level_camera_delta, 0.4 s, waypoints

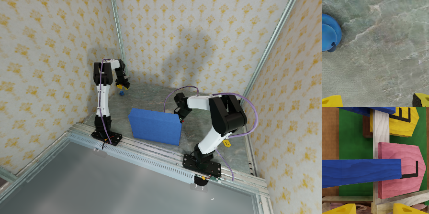R 64 624 562, -44 89 7, 22 3 98, 28. L -330 604 995, 3 99 11, 95 1 -33, 51. Camera 710, 0 64 77, 100 0 0

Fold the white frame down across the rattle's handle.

R495522490503500502499 L468517554504469499501
